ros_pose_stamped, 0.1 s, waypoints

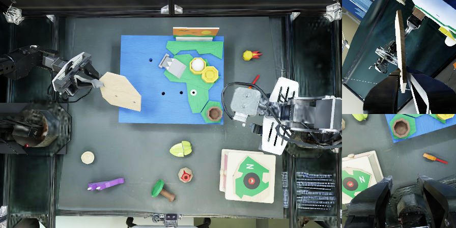R 29 -208 290, 3 20 -98, 96 -27 -2, 33. L 133 202 189, -40 -92 -1, 74 -31 -60, 4. Camera 6 -14 861, 5 2 -100, 0 -100 -2
right_pose: {position: {x: 0.0294, y: -0.2082, z: 0.2905}, orientation: {x: -0.793, y: -0.601, z: -0.075, w: 0.072}}
right_gripper: {position: 0.0334}
left_pose: {position: {x: 0.1332, y: 0.2018, z: 0.1893}, orientation: {x: 0.440, y: 0.559, z: -0.679, w: 0.179}}
left_gripper: {position: 0.0042}

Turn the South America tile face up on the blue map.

right_pose: {position: {x: 0.0290, y: -0.2077, z: 0.2901}, orientation: {x: -0.793, y: -0.601, z: -0.074, w: 0.071}}
right_gripper: {position: 0.0335}
left_pose: {position: {x: 0.1337, y: 0.2010, z: 0.1927}, orientation: {x: 0.523, y: 0.480, z: -0.637, w: 0.301}}
left_gripper: {position: 0.0000}
